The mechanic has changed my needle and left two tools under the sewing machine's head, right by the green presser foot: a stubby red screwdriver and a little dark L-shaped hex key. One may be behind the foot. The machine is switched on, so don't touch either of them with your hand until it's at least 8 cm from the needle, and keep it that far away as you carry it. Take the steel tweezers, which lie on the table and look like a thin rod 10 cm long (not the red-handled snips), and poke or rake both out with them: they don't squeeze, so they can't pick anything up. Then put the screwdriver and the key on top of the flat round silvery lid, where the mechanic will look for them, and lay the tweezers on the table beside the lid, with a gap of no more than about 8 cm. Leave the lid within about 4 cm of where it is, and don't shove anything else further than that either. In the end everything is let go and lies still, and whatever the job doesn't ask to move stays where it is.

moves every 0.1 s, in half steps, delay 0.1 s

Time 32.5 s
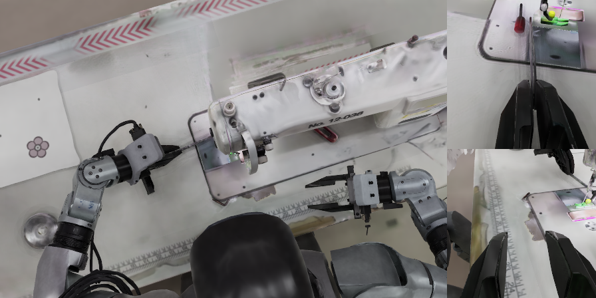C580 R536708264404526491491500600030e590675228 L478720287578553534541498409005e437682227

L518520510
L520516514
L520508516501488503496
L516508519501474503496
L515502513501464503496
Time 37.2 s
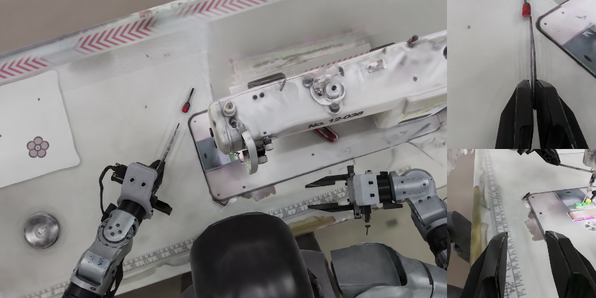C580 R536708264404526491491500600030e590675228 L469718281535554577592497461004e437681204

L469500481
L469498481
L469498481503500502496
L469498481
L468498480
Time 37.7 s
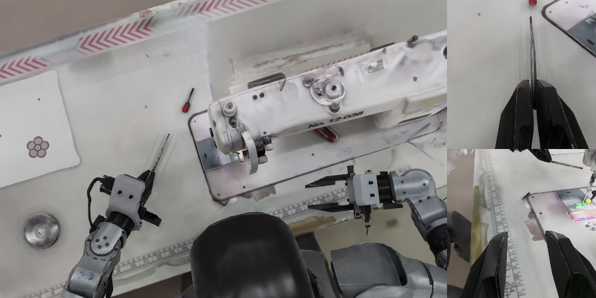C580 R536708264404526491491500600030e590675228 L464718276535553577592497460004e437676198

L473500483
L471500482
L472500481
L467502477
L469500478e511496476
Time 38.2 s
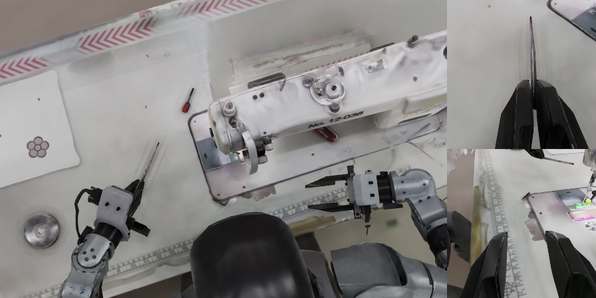C580 R536708264404526491491500600030e590675228 L460718271535552578592497460004e438673194

L467502477e513498477
L468504476
L468504476498500503496
L470504480
L470504477
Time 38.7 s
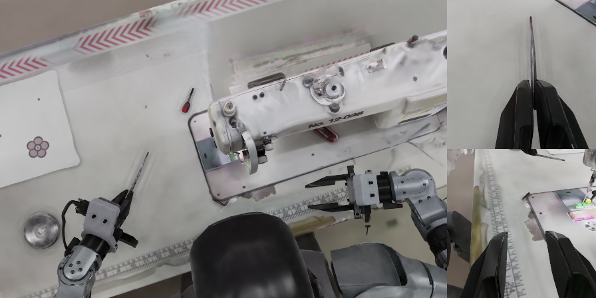C580 R536708264404526491491500600030e590675228 L454718267536552578591498459004e441671190

L468504476
L468504473
L468504473
L469506471
L466506472
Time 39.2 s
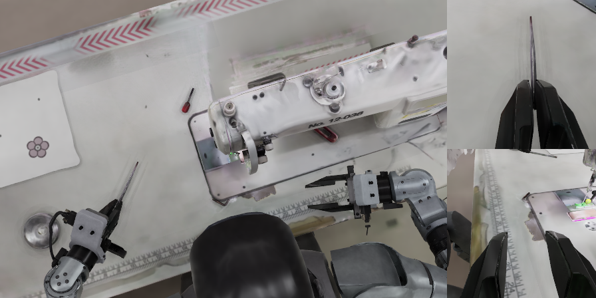C580 R536708264404526491491500600030e590675228 L450717262536552578591498459004e442670187

L466506472
L469506474
L471506472499498502496
L470508470
L467508467
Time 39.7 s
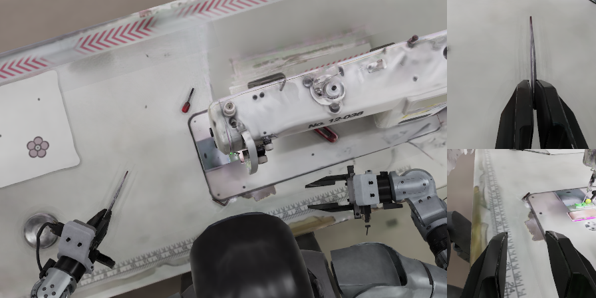C580 R536708264404526491491500600030e590675228 L445717258537551578591499458004e444669185

L467508467
L467508467
L468508468
L470508467
L473506469
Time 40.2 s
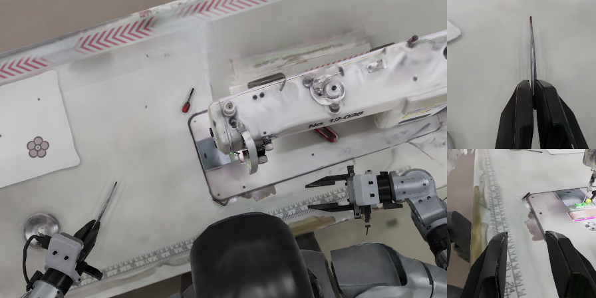C580 R536708264404526491491500600030e590675228 L440718253537551578591499458004e445670183

L477506477
L479506478e509508494
L479508478496496499496
L477508477
L479510478494498501496
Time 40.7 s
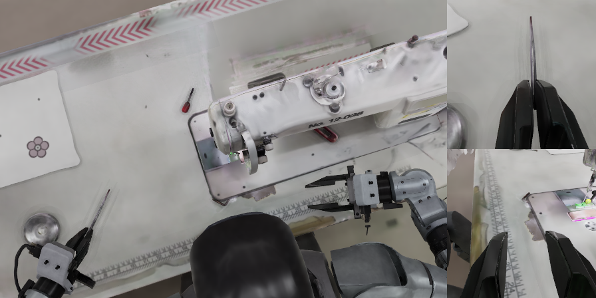C580 R536708264404526491491500600030e590675228 L437718249537551578591499457004e446671183

L480508479
L481506482
L482508480
L483506483
L486510485
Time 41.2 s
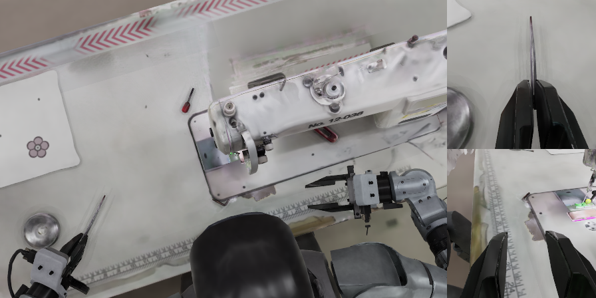C580 R536708264404526491491500600030e590675228 L434719247538551577590499457004e446672183

L487512486
L490514486
L492518487
L492518487
L492518487
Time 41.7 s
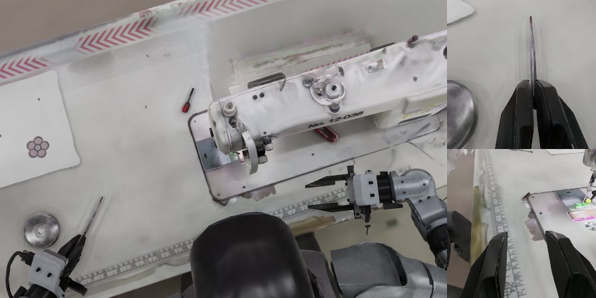C580 R536708264404526491491500600030e590675228 L433720246537551578590500457004e446673183

L493518485496496499496
L493518485
L493518485
L494514488
L494512488
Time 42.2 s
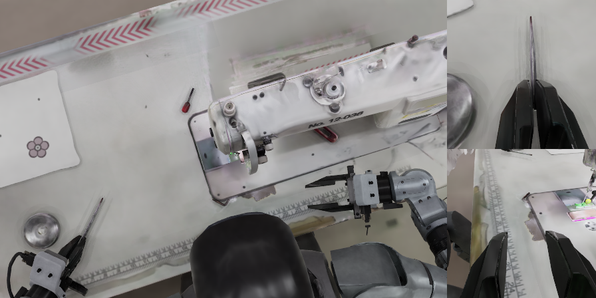C580 R536708264404526491491500600030e590675228 L433722246537551578590500457004e446675184

L495508489
L495508489
L495506489
L495506489
L495506489
L497504493
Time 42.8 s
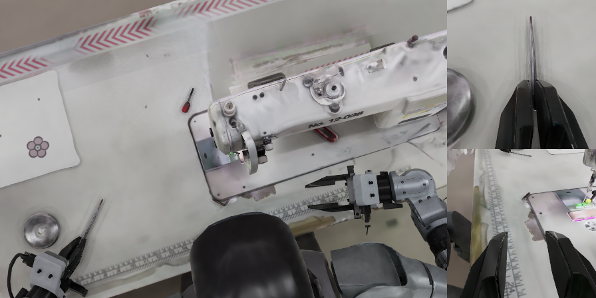C580 R536708264404526491491500600030e590675228 L432723245537552577591499458004e447675184

L498502496
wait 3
L500502500
L500504500
L500504500500500500514
L502502501500500500509
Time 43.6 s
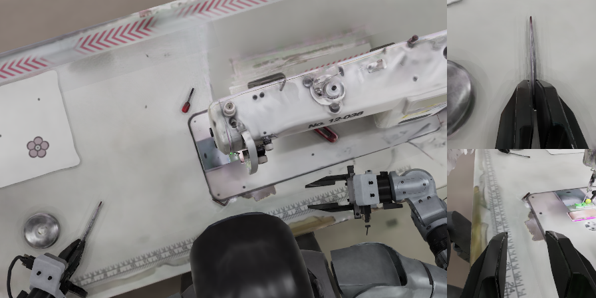C580 R536708264404526491491500600030e590675228 L432724244536552577591499459006e447675184

L501500503500502500505
hold
hold
hold
L502488501
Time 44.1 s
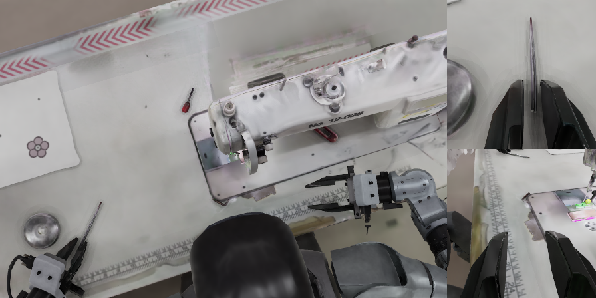C580 R536708264404526491491500600030e590675228 L432724244536552577591498459013e447675184

L502476501
L501472503
L498468506503498499521
L498464506503498499521
L499462504503498499512
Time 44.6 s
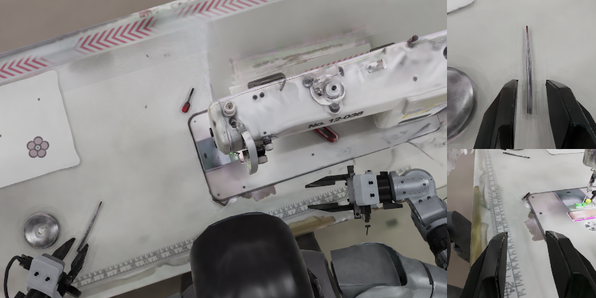C580 R536708264404526491491500600030e590675228 L432720244537553576591498458027e446672183

L498460506
L498468506
L498480506
L498490503
L499496502
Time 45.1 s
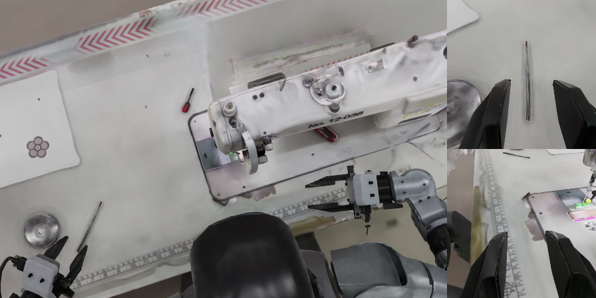C580 R536708264404526491491500600030e590675228 L432714244537553577591499458034e447668181

L499496502
hold
hold
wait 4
L510500502500506500500
L523502506499512502500
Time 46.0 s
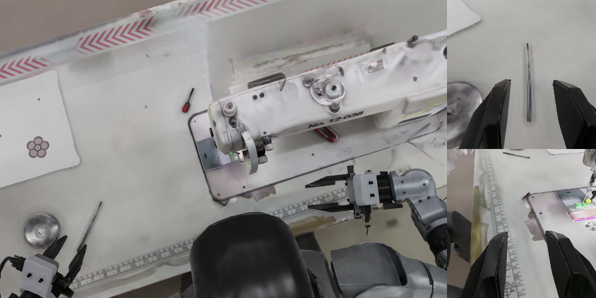C580 R536708264404526491491500600030e590675228 L432714245536552577591499458034e447667181

L533502508498516503500
L536504508498518503500
L536504508498518503500
L530504506499514502500
L530504506499514502500
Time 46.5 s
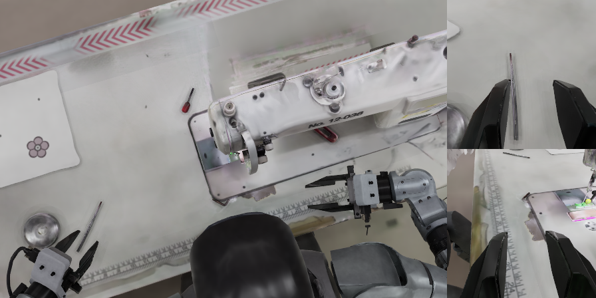C580 R536708264404526491491500600030e590675228 L438713247544553573586500449034e446666182

L531506507496516502500
L536506508496518502500
L536506508498518503500
L536504508498516503500
L530504506499514502500
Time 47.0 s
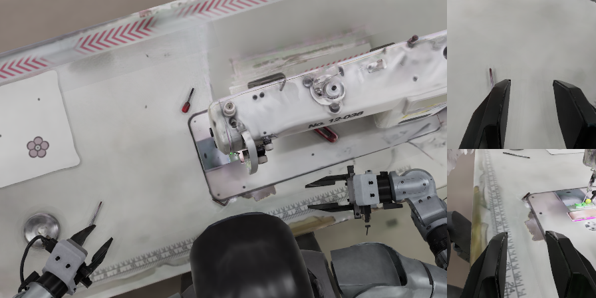C580 R536708264404526491491500600030e590675228 L445714249551555566579500439034e444666184

L530504506499514502500
L530504506499516502500
L535504509498518503500
L535504509498518503500
L536504508498516503500
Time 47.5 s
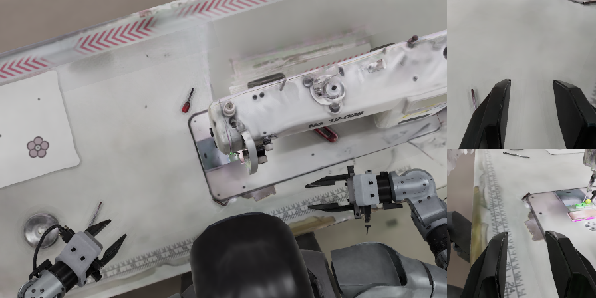C580 R536708264404526491491500600030e590675228 L451714250557557559572501430034e442665186

L529502508499514502500e495510507
L529502508499514502500e495510507
L531504507499516502500
L535506505498518503500
L536504508498518503500
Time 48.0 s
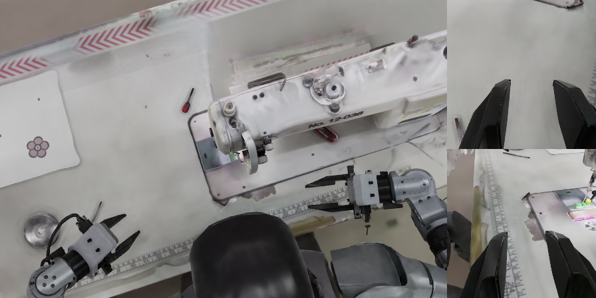C580 R536708264404526491491500600030e590675228 L458714252562558552564501423034e441666188

L536504508499516502500
L530504506499514502500
L528504505499514502500
L530504506498516503500
L534504507498516503500
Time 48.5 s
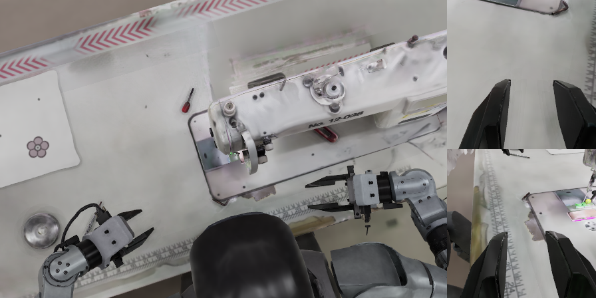C580 R536708264404526491491500600030e590675228 L464715254567560544555501416034e438665192

L536504508499516502500
L536504508499518502500
L528504505499514502500
L529506500496514502500
L532504503496514502500
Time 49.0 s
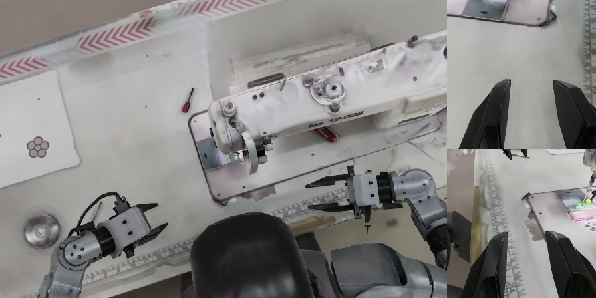C580 R536708264404526491491500600030e590675228 L471715256570561536544501410034e435665198

L534504507497516501500
L535506505496516499500
L535506502494516501500
L529508496494514501500
L529508496496514502500
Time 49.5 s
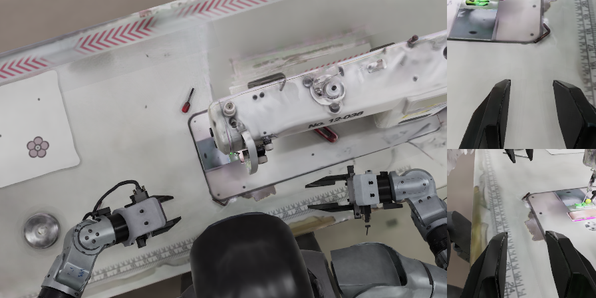C580 R536708264404526491491500600030e590675228 L478715259573562528534501406034e433667204

L530508502496516502500
L533506506498518503500
L530508502495516504500
L526508498495516504500
L524506500497514505500
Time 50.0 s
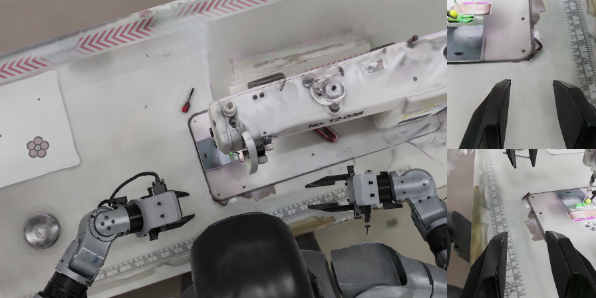C580 R536708264404526491491500600030e590675228 L484715261575563519524500403034e433673209

L519506501498512503500
L519504501499512504500
L518504503501510503500
L517502504501510503500
L515502503501510503500
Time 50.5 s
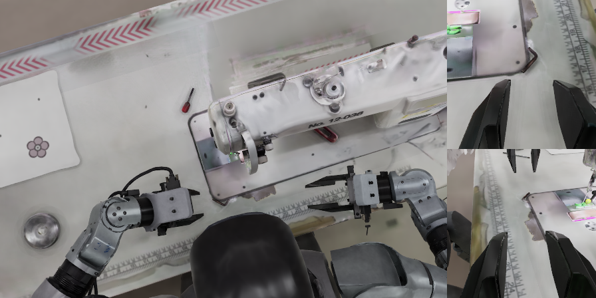C580 R536708264404526491491500600030e590675228 L489716261576564512517498401034e434677214

L514500505501510503500
L512500504501508503500
L511500505502508504500
L509500504502508504500
L511500505503508502500
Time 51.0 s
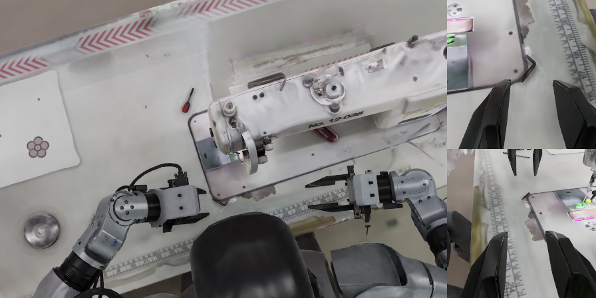C580 R536708264404526491491500600030e590675228 L491716261576565507512497401034e434680217

L511500505502508501500
L513500506503506502500
L510500507502506504500
L510500507502506504500
L510498507503508502500
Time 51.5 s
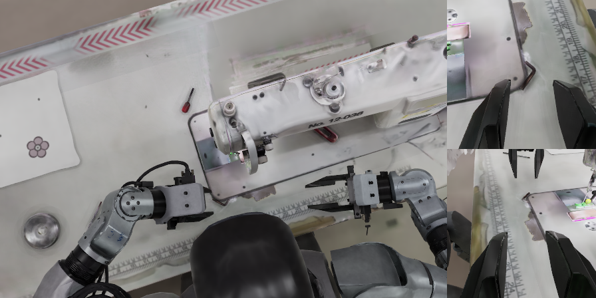C580 R536708264404526491491500600030e590675228 L494716262576565504509497400034e435681220

L511500505503508502500
L508500506503506502500
L505500506
L501498506
L500498507
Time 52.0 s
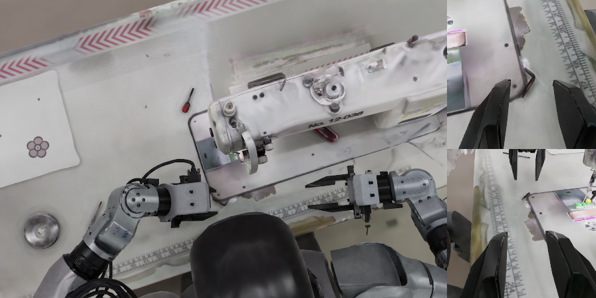C580 R536708264404526491491500600030e590675228 L495717262576565502505497400034e436682222

L500498507
L500498507
L502498504
hold
hold
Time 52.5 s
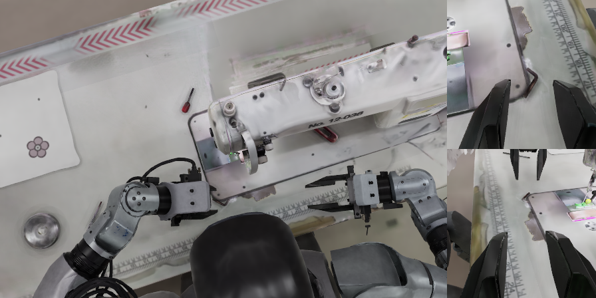C580 R536708264404526491491500600030e590675228 L495716263575566502505498400034e436682223

hold
hold
L506510499500502500495
L513520499500504500495
L514528500500506500500
L514530500
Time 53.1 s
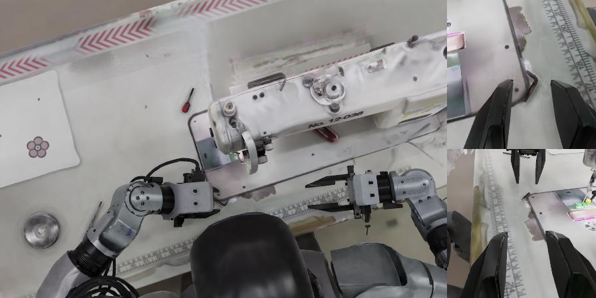C580 R536708264404526491491500600030e590675228 L497718263575566501503498400030e437684223

L510522500
L507522500
L504526501500502500500
L503520499
L499512497
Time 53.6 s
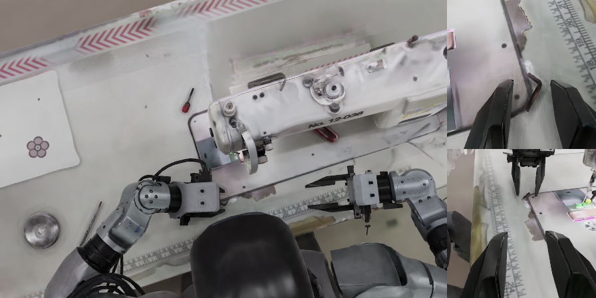C580 R536708264404526491491500600030e590675228 L499723263575566499501498400030e439687225

L501504496500500500470
L499502497500500500470
L501502496500500500484
L501502496498500499487
L501502496498500499487
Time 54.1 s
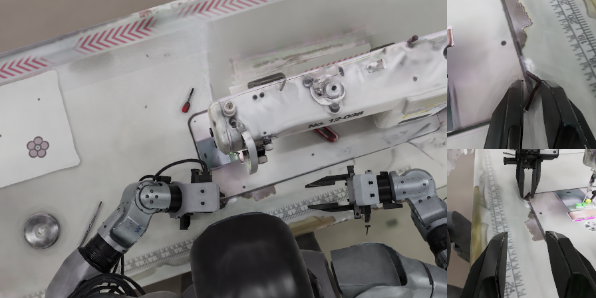C580 R536708264404526491491500600030e590675228 L499724263575566499500498400014e439687225

L499502497499500502487
L496490499
L491478499
L490468500500498500490
L494460501
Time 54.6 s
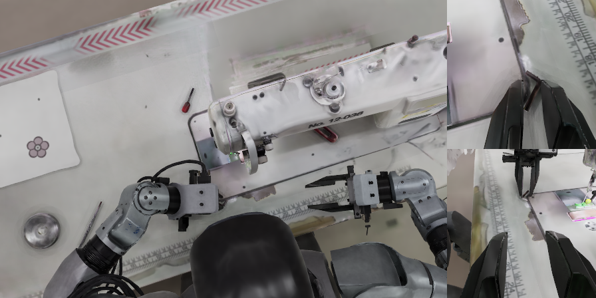C580 R536708264404526491491500600030e590675228 L498723262574567499501498400014e438686224

L496468502
L493472500501492498490
L488472496501486498490
L486468493501482498490
L492472494502488497490
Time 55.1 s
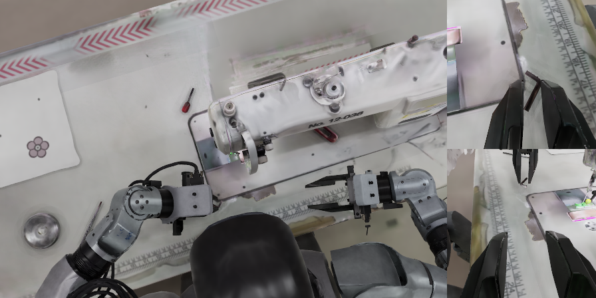C580 R536708264404526491491500600030e590675228 L495717261574567503506497400014e436682221

L490474493502484497490
L486476493502478497490
L485476490501478498490
L494480498504486498490
L499488502504494498490
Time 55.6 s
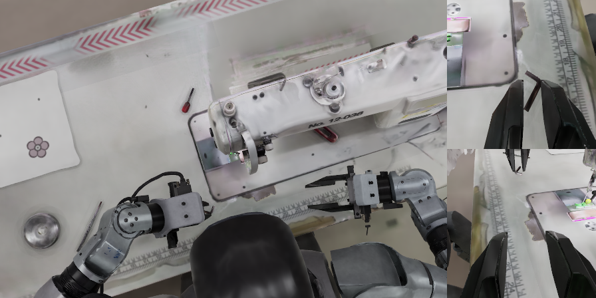C580 R536708264404526491491500600030e590675228 L492713258573567513520497402014e434677214

L499494504
L501496503
L501496503
L501496503
hold
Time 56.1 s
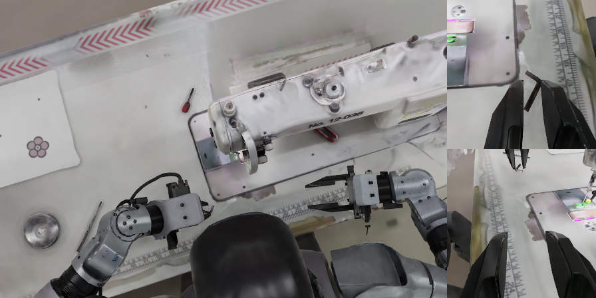C580 R536708264404526491491500600030e590675228 L492713258573566515522498402014e434677213

hold
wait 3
L498500503500498500490e500500500
L491500513501490498490e502504494
L480500525501480496490e504508488
L467500538500466493490e506512480
